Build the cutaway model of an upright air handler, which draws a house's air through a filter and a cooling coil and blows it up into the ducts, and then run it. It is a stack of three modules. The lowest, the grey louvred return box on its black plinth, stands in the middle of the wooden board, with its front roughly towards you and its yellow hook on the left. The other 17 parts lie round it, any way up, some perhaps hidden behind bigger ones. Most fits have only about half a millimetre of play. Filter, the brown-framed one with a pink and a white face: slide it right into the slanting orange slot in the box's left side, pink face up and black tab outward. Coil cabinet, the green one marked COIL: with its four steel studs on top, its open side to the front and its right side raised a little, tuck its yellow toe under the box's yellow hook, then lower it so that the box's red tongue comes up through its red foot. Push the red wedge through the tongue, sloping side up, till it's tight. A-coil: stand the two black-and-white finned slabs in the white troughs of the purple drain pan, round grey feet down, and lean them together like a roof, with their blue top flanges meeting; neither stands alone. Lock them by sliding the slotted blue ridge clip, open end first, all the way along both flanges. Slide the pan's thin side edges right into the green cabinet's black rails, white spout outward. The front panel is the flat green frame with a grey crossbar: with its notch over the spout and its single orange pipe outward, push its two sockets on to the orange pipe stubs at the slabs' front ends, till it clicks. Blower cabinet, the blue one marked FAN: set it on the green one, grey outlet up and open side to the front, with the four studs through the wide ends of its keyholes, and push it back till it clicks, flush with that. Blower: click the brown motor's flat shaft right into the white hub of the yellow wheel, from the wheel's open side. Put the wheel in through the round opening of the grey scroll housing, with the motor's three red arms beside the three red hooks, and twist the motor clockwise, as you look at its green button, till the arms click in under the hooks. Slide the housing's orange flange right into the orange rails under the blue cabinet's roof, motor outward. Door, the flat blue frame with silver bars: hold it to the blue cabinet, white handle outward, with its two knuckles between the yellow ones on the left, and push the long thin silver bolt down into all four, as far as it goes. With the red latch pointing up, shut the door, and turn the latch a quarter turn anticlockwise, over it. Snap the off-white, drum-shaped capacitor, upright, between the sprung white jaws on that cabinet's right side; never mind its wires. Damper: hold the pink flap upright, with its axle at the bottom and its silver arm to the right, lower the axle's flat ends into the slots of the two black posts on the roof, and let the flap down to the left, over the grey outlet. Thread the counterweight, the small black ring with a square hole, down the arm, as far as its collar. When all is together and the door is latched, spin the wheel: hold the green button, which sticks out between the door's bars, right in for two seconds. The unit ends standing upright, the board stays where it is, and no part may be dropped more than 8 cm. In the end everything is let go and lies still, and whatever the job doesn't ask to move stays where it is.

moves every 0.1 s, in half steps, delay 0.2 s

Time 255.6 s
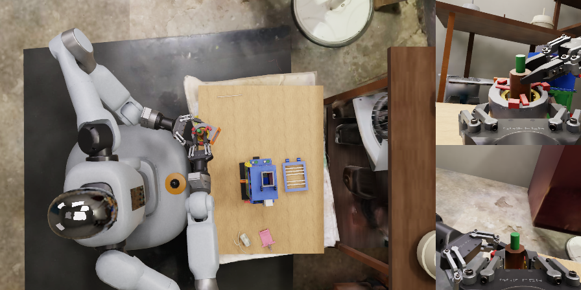C589 R490947267501549587597478511028e497890113 L496956263596495472471484406083e377904337

R498504500505524495490
R498504500505524495490e498550514
R498504500505524495490e499554518
R498504500507524495490
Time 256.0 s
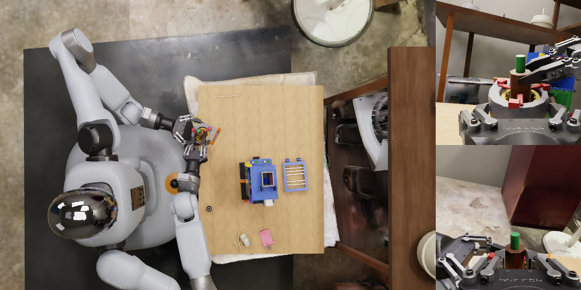C589 R491947267520544587596474491028e497897114 L496956263596495471471484406083e377904337

R500504500507524495490
R500504500502514498490
R498504502
hold
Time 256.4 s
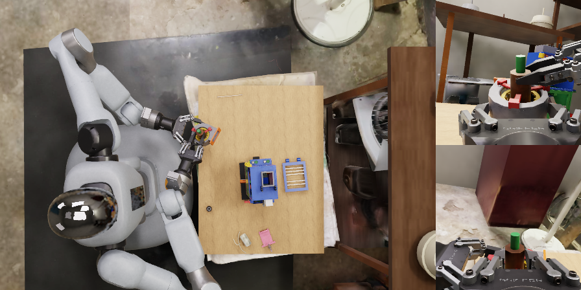C589 R491947266535539585592471475029e497907119 L496956263596495471471484406083e377904337

hold
hold
L502498500500500498514
L500498500500500498512
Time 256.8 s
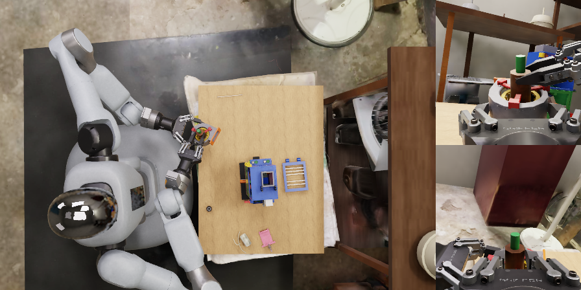C589 R491947266536540584592471474029e497908120 L496956263596495471471484406083e377904337

L500498500500500500509
R500492502 L500506500
R500492502 L500508500
R500494502 L500510502
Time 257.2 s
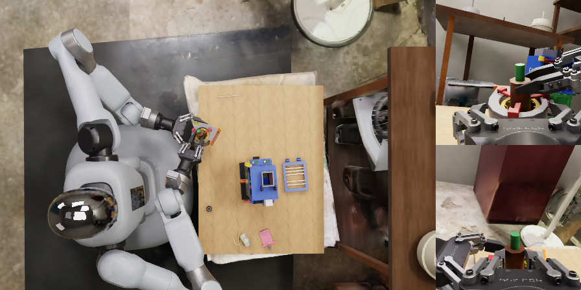C589 R491948266536541584592472474029e497909120 L496955263596493472471484406093e376904337

R500494502 L498510502
R500494502 L470512510
R500494502 L441514518
R500494502 L452516521e397494443
R500494502 L452516525e402490435
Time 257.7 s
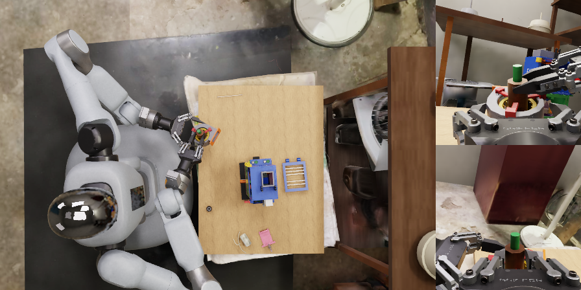C589 R491948266536541584592471474029e497908120 L493954263595493470470484406093e370903334

R500494502e509480505 L440514526
R500494502e511478508 L452520523
L482516515e461498462
L497510506e481506479
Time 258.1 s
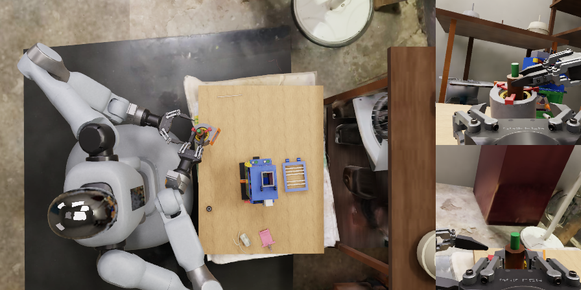C589 R491947266536540584592472474029e497907120 L482955266595493471470484406093e351901321

R509498479498494486490 L499512504
R518496460496488471490 L498512502
R526500445493486467490 L498512502e471514461
R526500445493486467490 L498512500e461520448
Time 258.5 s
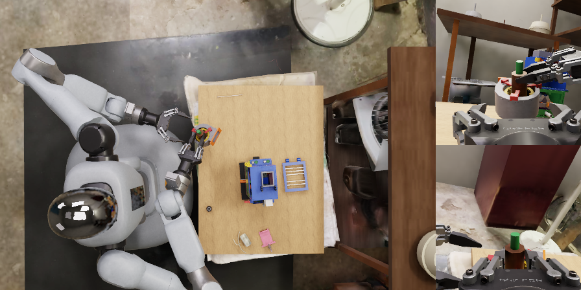C589 R491946265536537585591464477029e497903118 L481955267596493472471484406093e346901316

R528500446493486467490 L499508506
R528502446493486467490 L499508504
R530500446493488467490e458468439 L500510502e474518458
R532502446493488467490e456474441 L498510500e468524443
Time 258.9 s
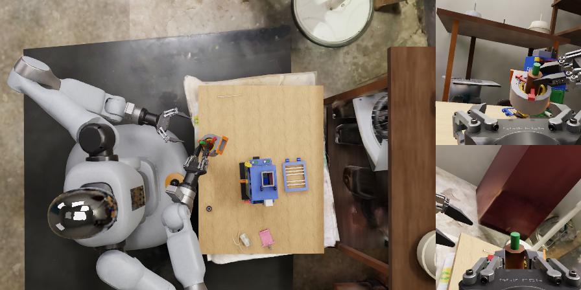C589 R495945255534532588581442489029e492893106 L481955267596494472471484406093e341904309

R532500446494488469490 L501508508
R534502444494490469490 L499508504
R534500444495490467490 L500510500e480518457
R532502444493488467490 L498510500e474524444
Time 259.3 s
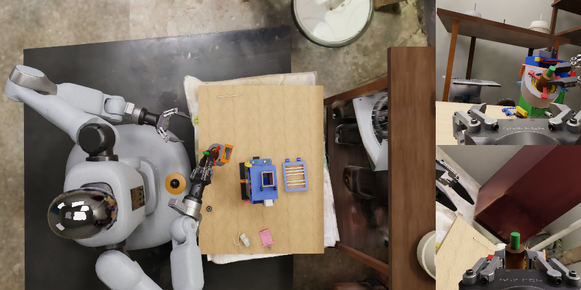C589 R500945245532527591565424500029e484887095 L481955267596494472471484406093e337907302

R534500444493488467490 L501508506
R536498445493488467490e449492460 L499508504
R534500444495490467490e449498462 L498510502e487516464
R538496445497490467490 L498510502e485520453
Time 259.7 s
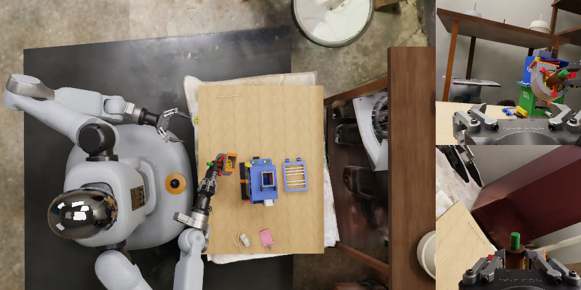C589 R504944235527523593544411509029e476882088 L481955267596494472471485406093e334910295

R534498446495488467490 L501508506
R536496447495490467490 L500508502
R527498466497496481490 L498510500e492514471
R527498470496496483490 L498510500e491516462
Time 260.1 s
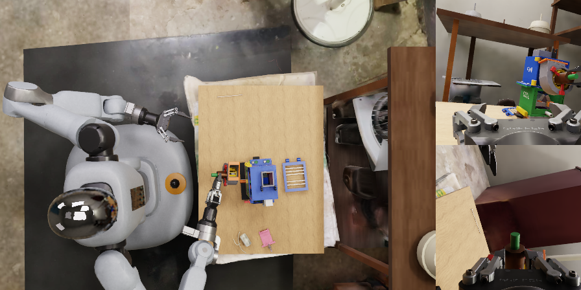C589 R508944225522520595519403516028e468881082 L481955267596494472471485406093e332912290

R520496471497492479490 L499508504
R529498468499496482490e480508487 L500510502
R522498475498498488490e483508489 L500510500e496512475
R522496487499500494490 L498510500e494514469
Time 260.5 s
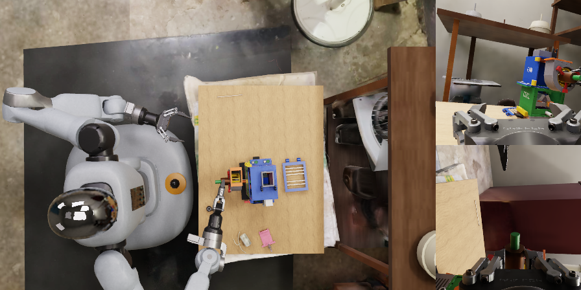C589 R512944219519519596505402519028e464880080 L481955267596494472471485406093e331914285

R521496495 L499508504
R521494497 L500510502
R518494499503500496490 L498510500
R518494499 L498510498e497510477
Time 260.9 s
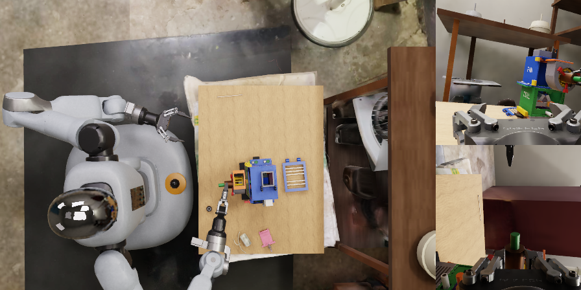C589 R515944217519520596501402520028e463881079 L481955267596494472471485406093e330915281

R516498498 L498510500e498510475
R514498498 L500508502
R510496499 L498510500
R508496499 L498510500
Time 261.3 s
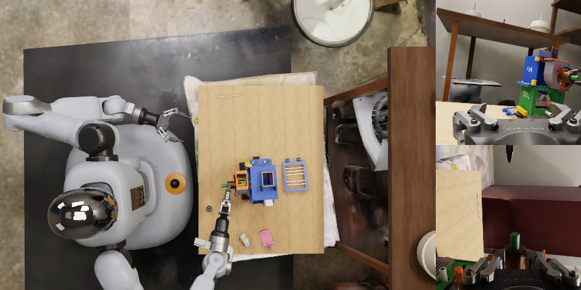C589 R518944217519519596499402519028e465880080 L481956267596494472471485406093e330916278

R504496501 L498510500
R504496501 L498510500
R504496501 L498510500
R504496501 L498510500
R504496501 L500506500
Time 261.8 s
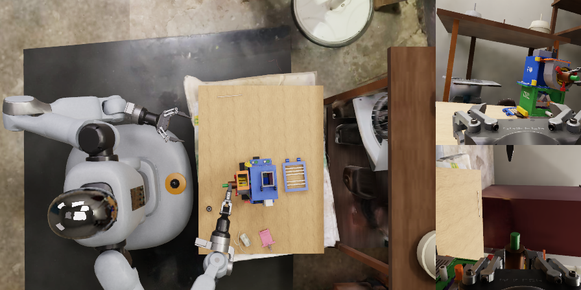C589 R518944217519519596499402519028e465880080 L481956267596494472471485406093e330916278

hold
hold
hold
hold
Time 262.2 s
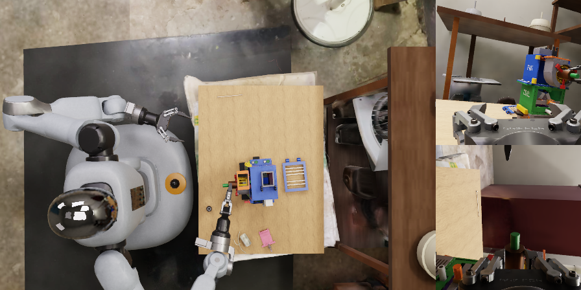C589 R519943217519518596499402519028e465880080 L481956267596495472471484406093e330916278

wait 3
R500500498496500497490
R498498498
R504496501
R510498501
R510500499
R506498499
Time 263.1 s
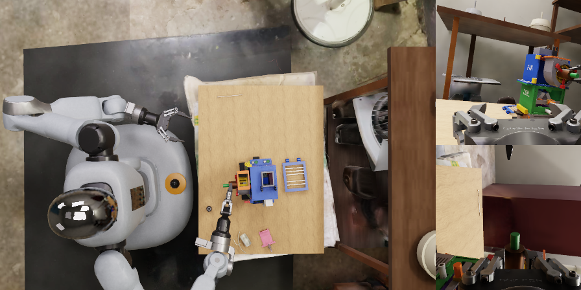C589 R519943217520520596499402520028e465880080 L481957267596495471471484406093e330916278

R504496501
R506496501
R506498499
R506498501
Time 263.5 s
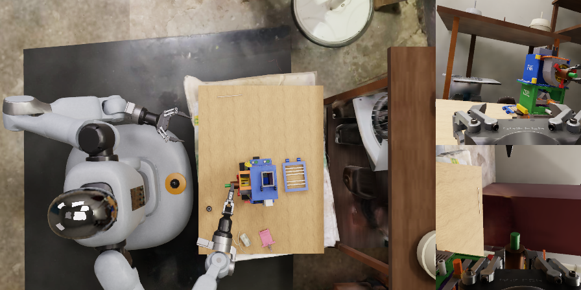C589 R521943217520520596499402520028e466880080 L481957267596495471471484406093e330916278

R505498505
R510498503
R512500500
R508500499
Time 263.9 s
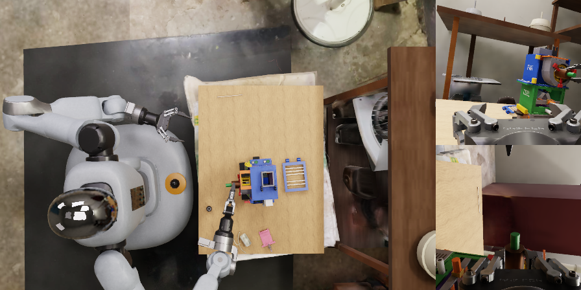C589 R522943217519520596499402520028e466880081 L481957267596495471471484406093e330916278

R506500499
R504500499
R504500499
R504500499
R504500499
hold
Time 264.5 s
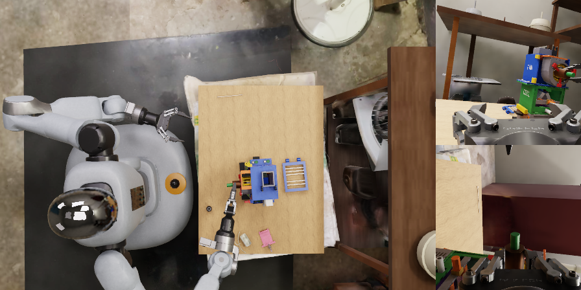C589 R523943217519519596498402520028e467880081 L481957267596495471471484406093e330916278

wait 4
R502502500
R508502501
R510500501
R512500500
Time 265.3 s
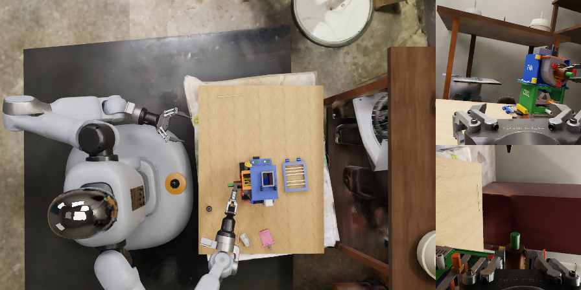C589 R524943217519520596498402520028e467880082 L481957267596495471471484406093e330916278

R512500500
R512500500
R506500501
hold
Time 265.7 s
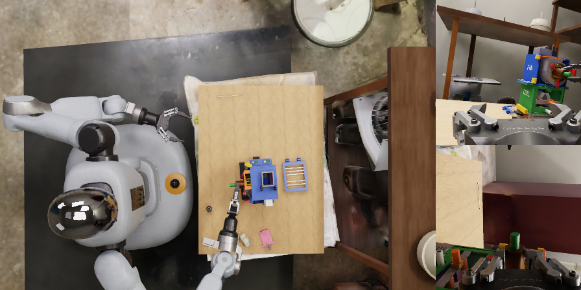C589 R526943217519520596498402521028e469880082 L481957267596495471471484406093e330916278

hold
hold
R502500500500500502514 L500490528500500500460
R500500500500500502512 L500478555502500500460
R500500500500500500510 L500480559504500503460
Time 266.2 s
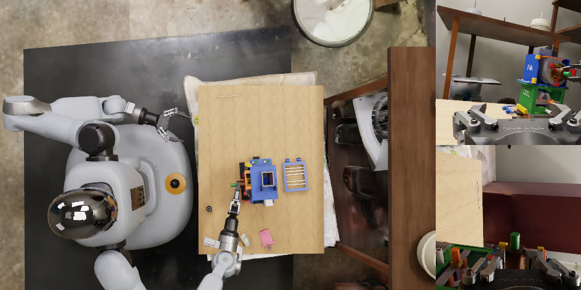C589 R526943217519520596498402520029e469880083 L481956268596495472471484406089e330916279

R497498481 L506476555505498509460e496478512
R493496467 L512468556506496513460e494472511
R494496457 L516454559506496511460
R494500473 L509472534505498507475
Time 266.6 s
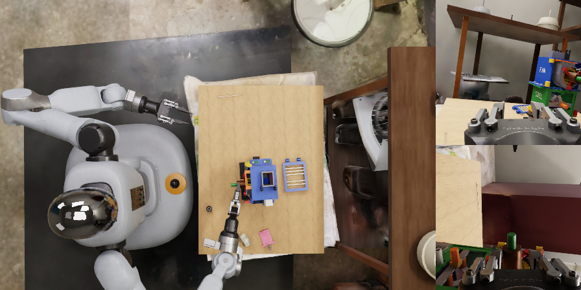C589 R526942216519519596498402520039e468879082 L482952280596500473473483405033e330912284

R497498467 L516470529510500512491
R494496457 L527462536514498518500
R499496453 L529448535518500515500
R502494446 L536450519522508513500
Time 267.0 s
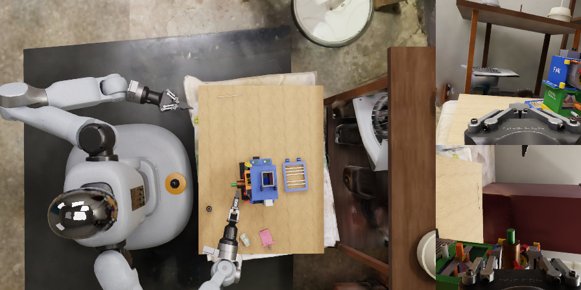C589 R525941209519519596498402520039e461879078 L485946289596510475477485404000e330907289

R501492436 L547448511531512513500
R505496454e460510484 L550450487534518505500
R505502481e483508493 L550456465531524496500
R499504496 L549466457526526490500e553516568
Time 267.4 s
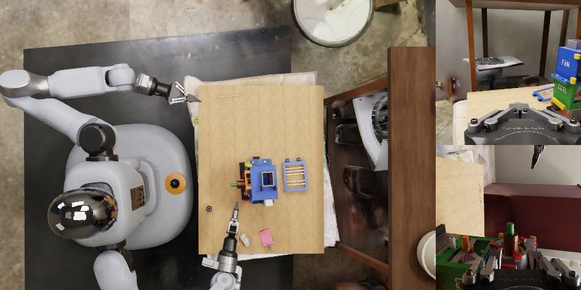C589 R525938199519519596498402520039e453880074 L493938293593525473472499404000e335903301

R498506498 L547470454524526487500e555518565
R498506498 L545474454521524483500
R498506498 L545474452520524477500
R498506498 L545478452518518474500
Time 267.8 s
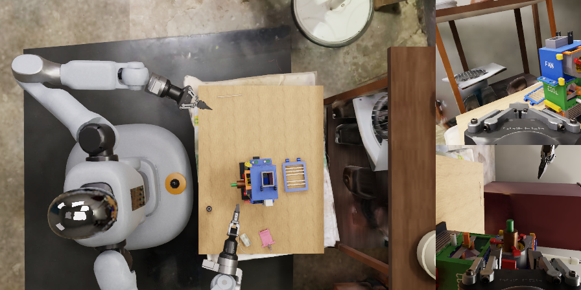C589 R525938198519519596498402520039e452880074 L503931284589525461456520412000e345904315

R498506498 L546480450515512470500
R498506498 L539484441511506469500
R500504498 L534494436506500471500
L520498448503500480500
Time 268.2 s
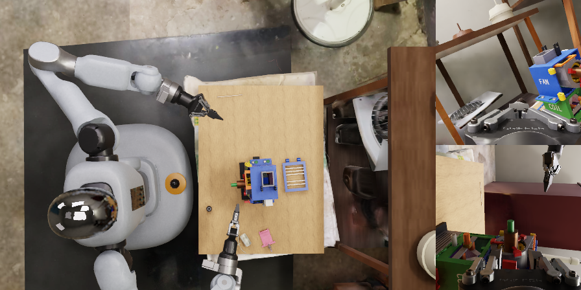C589 R525938198519519596498402520039e452880074 L513925275588512455454541421000e358906325

L514504443499498482500
L521498436500492474500
L513506439498496484500e565526524
L511508439496494483500e553570500
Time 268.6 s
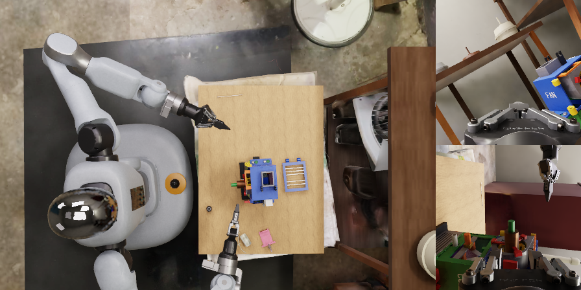C589 R525939198519520596498402520039e452880074 L519924265591496459467552421000e369908332

L519502436494488475500
L515508440493492481500
Re504488503 L515508442492490483500
Re506488503 L517508438493486479500
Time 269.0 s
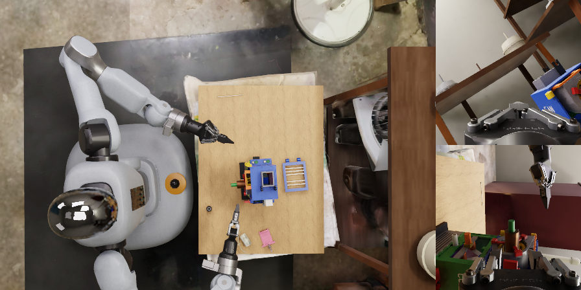C589 R525939198519520596498402520039e452880074 L522925253592482464480555419000e380922331

L515510442490490482500
R500496502 L515514442492490485500
R500496502 L514516435492488483500e517592397
R500496502 L513522427490490484500e518586387
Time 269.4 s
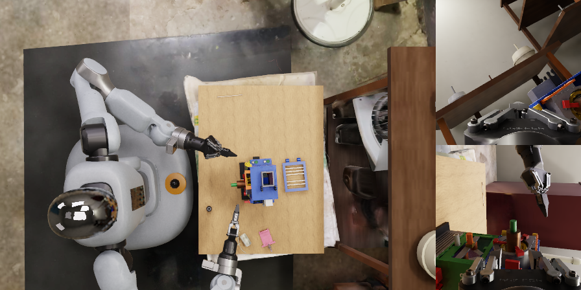C589 R525939197519520596499402521039e452879074 L525926242591467473495554416000e383946314

R500496502 L510526429493494491500
R500496502 L510528429497496495500
L508520445
L513514464
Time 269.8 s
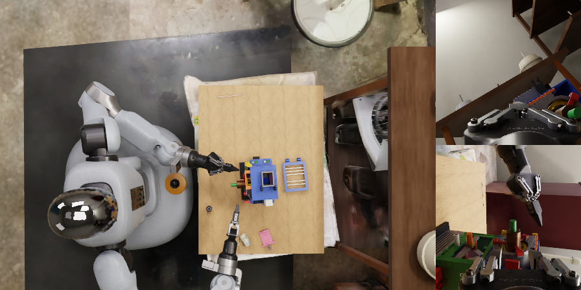C589 R525939197519520596499402521039e452879074 L527929228588457481506551414000e387960296

L519508479
L522504487
L519502493
Re506490503 L529500498
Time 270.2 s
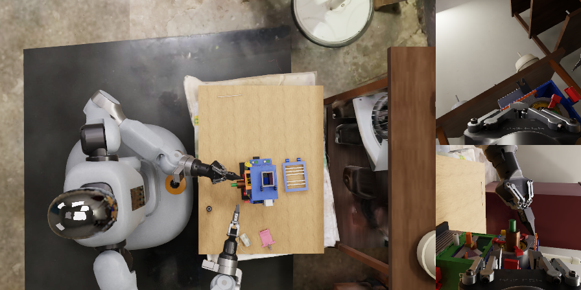C589 R525939197519520596499402520039e452879074 L530932222588457482507550414000e391965289

Re506488503 L538498502
L544498504
L542498504
L524498501
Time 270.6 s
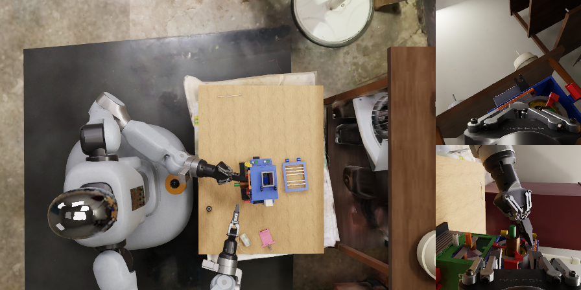C589 R525939197519520596499402520039e453878074 L536932221588457481506550414000e395966288

L522496501
L524498501
L526496504
L516498502
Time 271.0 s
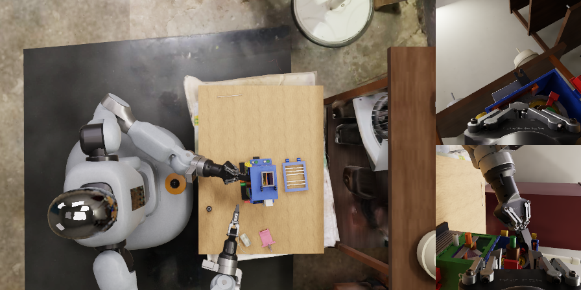C589 R525939197519520596499402520039e453878074 L542933222588457481506550414000e400967287

L512496500
L512498500
L514498500
L512498500
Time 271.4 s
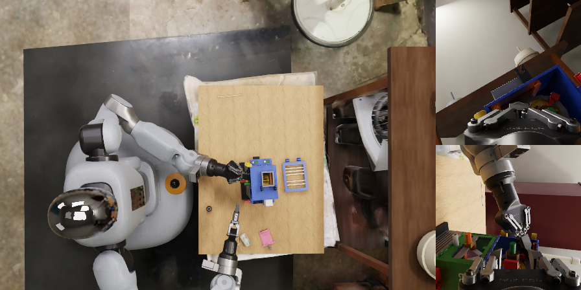C589 R525939197519520596499402520039e453877074 L545932222588457481506551414000e403968286

Re506490503 L506498501e513498506
Re506490503 Le509498507
L498498500
L492498499
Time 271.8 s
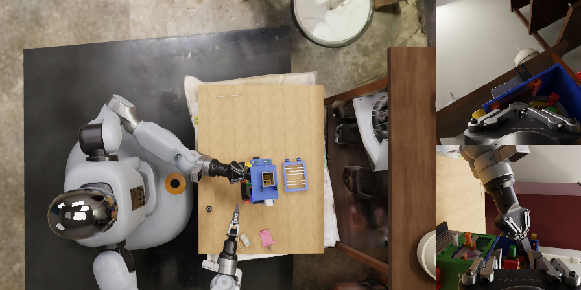C589 R525939198519520596499402520039e453877075 L547932222588457481506550414000e404968286

L488498500
L492498499
L496500497
L496500497
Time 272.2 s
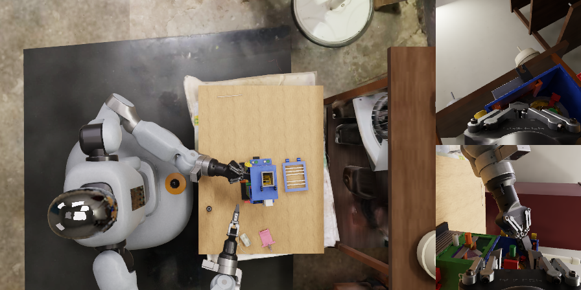C589 R525939197519520596499402520039e454876075 L546932222588457482506550414000e404968287

L496500497
L496500497
L498498498
L498498498
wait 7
R509508479497504508487 L470504500
R520516458494506513487 L439506499
R526516449494508513491 L434510498
R532520458493510517500 L444502520
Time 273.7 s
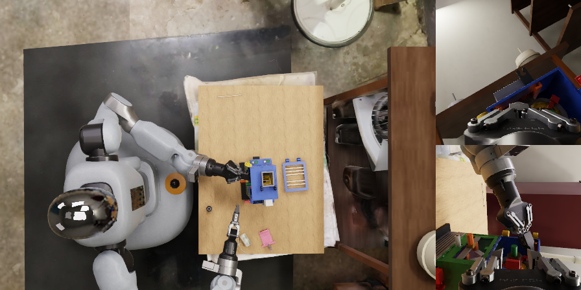C589 R525940196519522596503402522032e453876075 L541932222588457482507550414000e401967288

R535526467493512521500 L449496543
R534526475493510521500 L456494552
R531526480491508521500 L458494554
R533526485491510521500 L459494559e448464535
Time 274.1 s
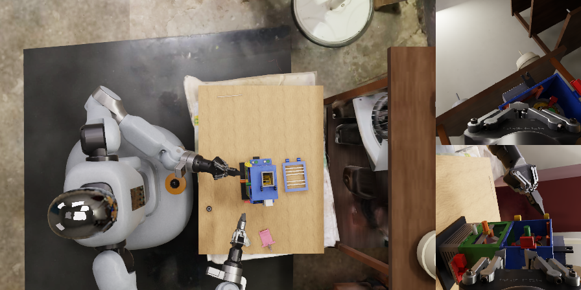C589 R532944188523528593518405525027e452875074 L530933227588457481506550414000e390962295

R532524487491510519500 L463492559e451464533
R532526490491510521500 L463494559
R533528493491510523500 L458492563
R531526496491508521500 L461494559
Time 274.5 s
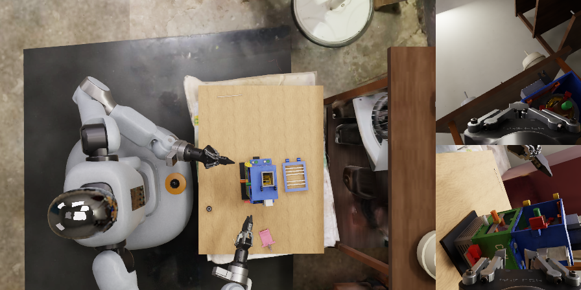C589 R538949186524537590535410528027e457873077 L522932238588457481506550414000e381955303

R538530500490510525500 L479496533
R546536505490514529500e550490532 L494498511
R547540507487514531500e554494534 L499496504
R545540511487514532500 L501498504
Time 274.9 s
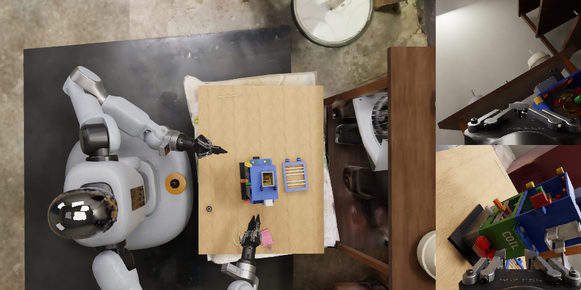C589 R545954186523547585553421529027e465869082 L516931246588457481506550414000e375947310

R549538513487514532500
R549538511487514531500
R547540509487514531500e552512544
R547540509487514532500e552522546
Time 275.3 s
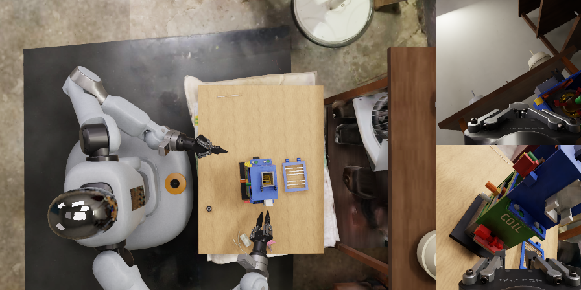C589 R554962189519559579574439528027e477867091 L516931246588457481506550414000e375947310

R550536519491514531500
R551536526489514531500
R550540530487514532500
R551538538489514531500
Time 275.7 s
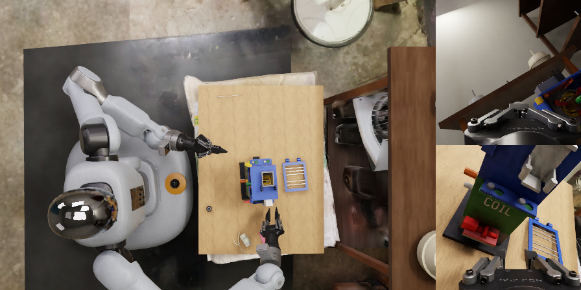C589 R563969192512569572589461523027e488869102 L516931247588457481506550414000e375947310

R550536544490514529500
R542534543490512527500
R535524535493510519500e531544561
R526518532496508512500e520538543
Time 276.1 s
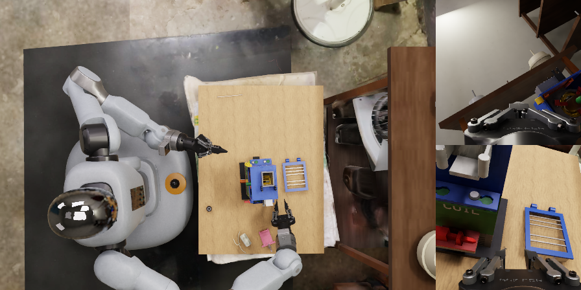C589 R572976200501576565598485516027e499874118 L516931247588457481506550414000e375947310

R518512531499506508500
R512510530499502508500
R511508524497502506500
R510508518497504504500
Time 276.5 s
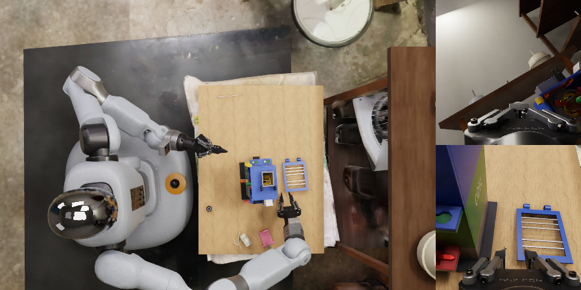C589 R577980206497578563599494511027e504880128 L516931247588457481506550414000e375947310

R506504515
R504504513499500504500
R504504511
R506504511499502504500
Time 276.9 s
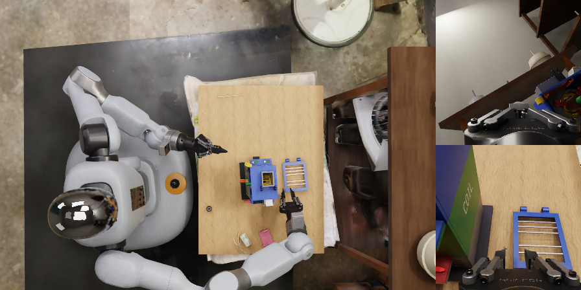C589 R578981210496579562599497510027e505882133 L516931247588457481506550414000e375947310

R504504511
R504504511
R501502506
hold
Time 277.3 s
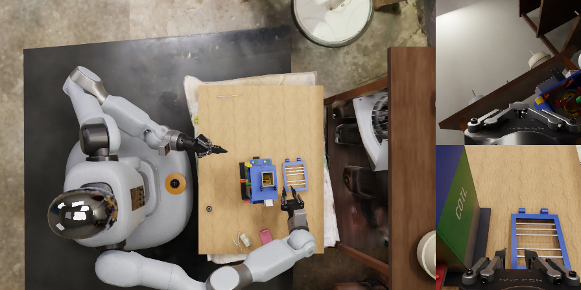C589 R579981212495579561600499509027e506884136 L516931247588457481506550414000e375947310

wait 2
R498514512
R497526520
R495528523
R497522520502502502500
